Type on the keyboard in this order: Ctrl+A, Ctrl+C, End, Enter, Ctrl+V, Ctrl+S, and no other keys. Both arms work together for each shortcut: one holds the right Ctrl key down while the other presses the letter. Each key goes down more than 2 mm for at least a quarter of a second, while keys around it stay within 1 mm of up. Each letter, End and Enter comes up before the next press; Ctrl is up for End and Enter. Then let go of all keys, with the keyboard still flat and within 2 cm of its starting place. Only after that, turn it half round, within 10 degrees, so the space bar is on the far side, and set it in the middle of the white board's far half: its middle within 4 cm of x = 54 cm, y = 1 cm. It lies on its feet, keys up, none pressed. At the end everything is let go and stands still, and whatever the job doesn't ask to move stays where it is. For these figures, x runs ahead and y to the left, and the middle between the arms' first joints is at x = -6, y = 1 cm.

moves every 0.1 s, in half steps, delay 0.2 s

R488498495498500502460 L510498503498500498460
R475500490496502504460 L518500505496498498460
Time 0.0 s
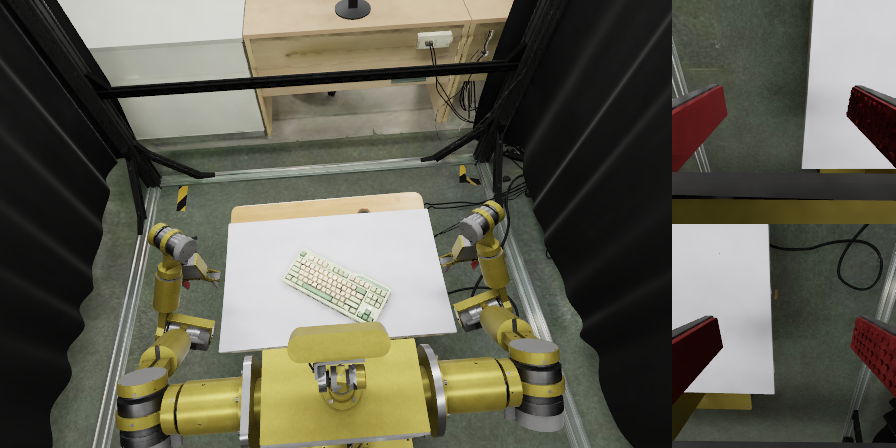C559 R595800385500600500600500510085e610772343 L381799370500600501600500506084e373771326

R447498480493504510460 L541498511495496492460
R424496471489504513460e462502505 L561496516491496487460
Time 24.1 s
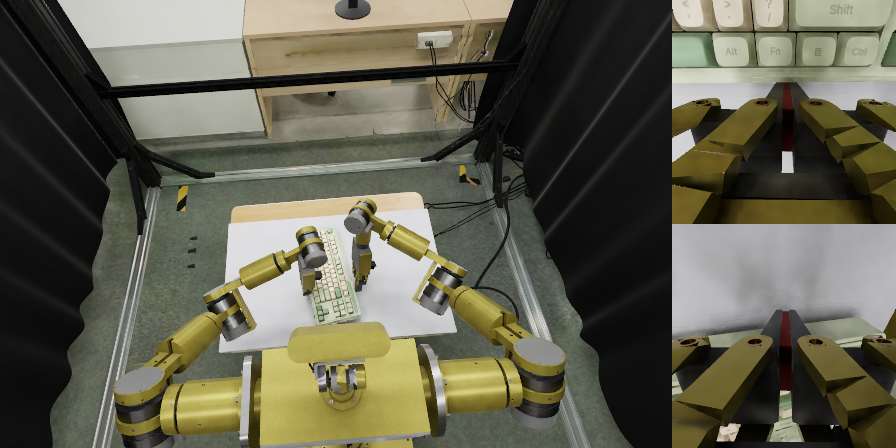C559 R509819373493594465517467407000e573748357 L462822374490599490515492401000e410753344

R463500487496534502500 L479498545504536500500e502500498
R463498491496534502500e514510499 L485500541504536500500
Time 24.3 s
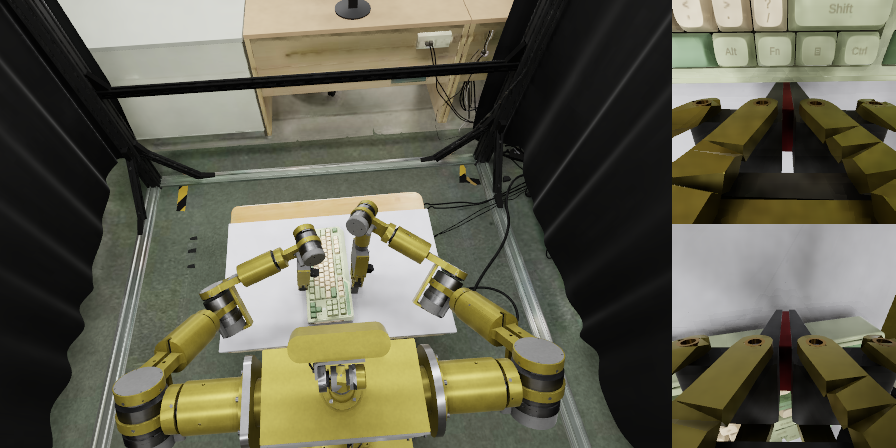C559 R505819371488593465504465406000e574751356 L459821380489599494500494400000e409752345

R460498493496534504500e516508501 L485500547506536500500
R462498497496534502500 L489498549504538500500
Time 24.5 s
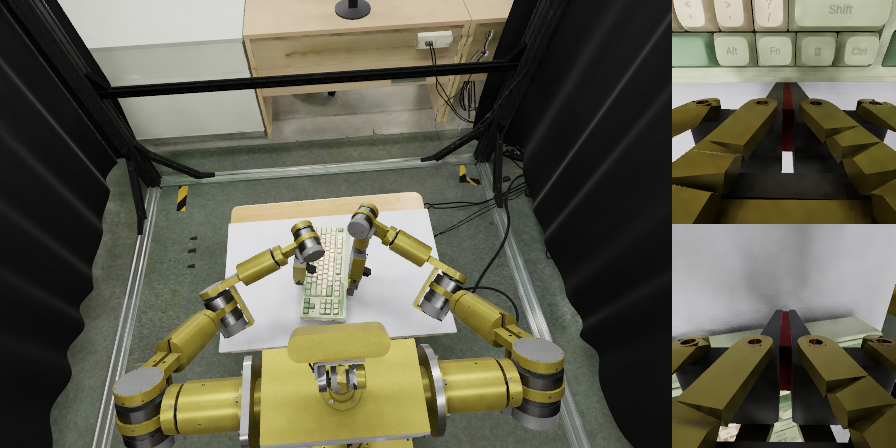C559 R501820370483592466490464407000e575753356 L457822384487599497487495401000e408751345

R460498499496536502500 L493496550504538500500e506494502
R458498501496536504500 L496496552506538500500e510500499
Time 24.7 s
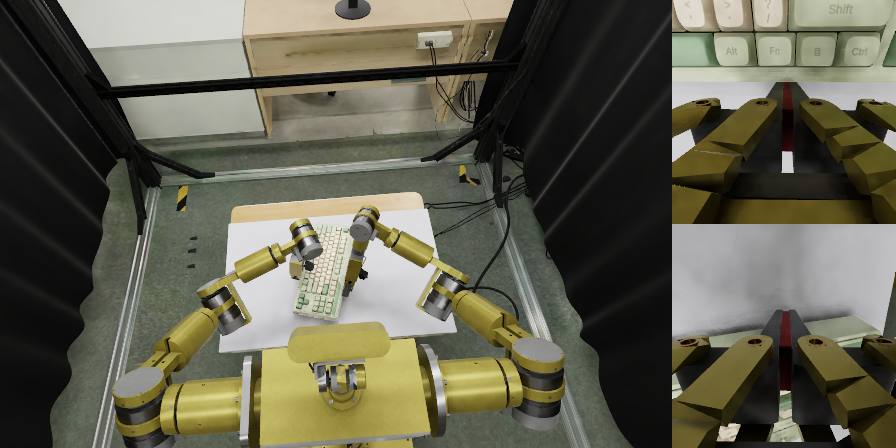C559 R497820370478592467477462410000e576754355 L456821390487599500472497404000e408749346

R460498505496536504500 L501500548504538498500
R459498509498536504500e512512495 L503498550504538500500
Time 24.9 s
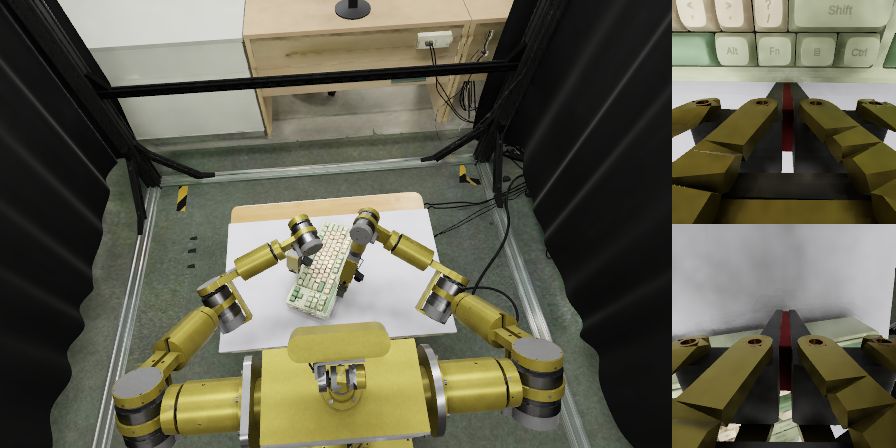C559 R493820369473591469465461415000e576756354 L455821396487599504458499409000e408748347

R457496511498536506500e512512497 L506498553506538500500
R461498517498538506500 L512498553506540500500e516492499
